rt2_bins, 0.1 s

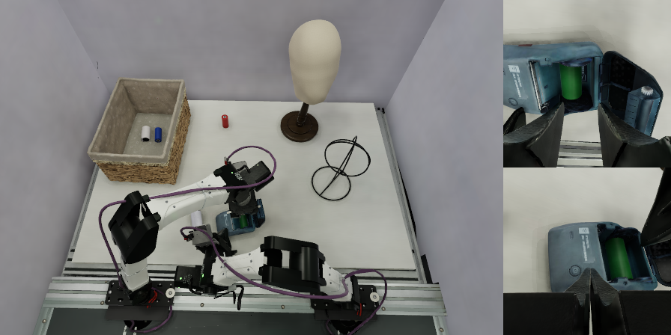R 183 61 57, 98 -3 -20, 6 -90 44, 0. L 235 -2 89, 31 -2 -95, 19 -98 9, 32. Camera -134 -28 991, 51 1 -86, 2 -100 0

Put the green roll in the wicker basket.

0 128 128 128 128 128 128 255 128 128 126 127 127 128 172
